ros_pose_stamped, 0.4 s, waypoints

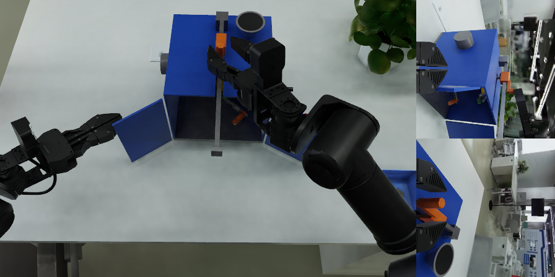R 674 -14 301, 86 45 -25, 47 -88 0, 47. L 566 233 176, 63 -76 -17, -77 -64 -1, 4. Camera 159 4 871, 46 2 -89, 1 -100 -1
right_pose: {position: {x: 0.6736, y: -0.0140, z: 0.3013}, orientation: {x: -0.767, y: -0.191, z: -0.595, w: 0.145}}
right_gripper: {position: 0.0467}
left_pose: {position: {x: 0.5658, y: 0.2331, z: 0.1757}, orientation: {x: 0.692, y: -0.326, z: 0.584, w: 0.271}}
left_gripper: {position: 0.0038}

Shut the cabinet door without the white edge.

right_pose: {position: {x: 0.6711, y: -0.0105, z: 0.2968}, orientation: {x: -0.769, y: -0.195, z: -0.590, w: 0.150}}
right_gripper: {position: 0.0498}
left_pose: {position: {x: 0.5187, y: 0.1998, z: 0.1746}, orientation: {x: 0.702, y: -0.303, z: 0.592, w: 0.255}}
left_gripper: {position: 0.0032}
